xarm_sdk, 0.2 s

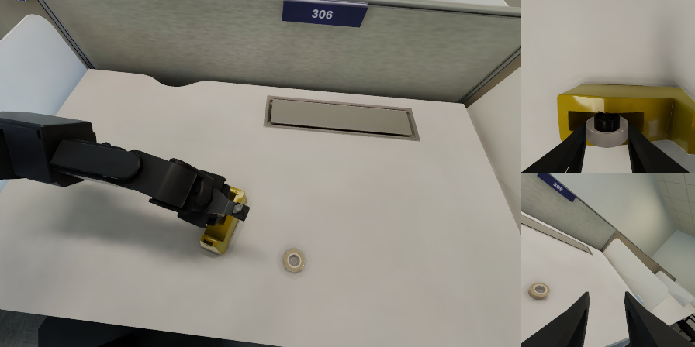R 435 -107 196, 87 49 9, 35 -71 61, 35. L 440 208 79, 33 -5 -94, -69 -69 -20, 39. Camera 452 38 549, 20 40 -89, 91 -41 2
right.set_servo_cartesian([434.9, -107.1, 196.0, 82.0, -51.9, 126.0])
right.set_gripper_position(301)
left.set_servo_cartesian([440.4, 208.1, 78.8, -168.0, -15.2, -48.2])
left.set_gripper_position(329)

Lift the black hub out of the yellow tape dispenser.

right.set_servo_cartesian([434.1, -91.3, 195.3, 82.4, -50.0, 126.8])
right.set_gripper_position(297)
left.set_servo_cartesian([440.5, 207.7, 86.1, -168.4, -15.6, -48.2])
left.set_gripper_position(284)
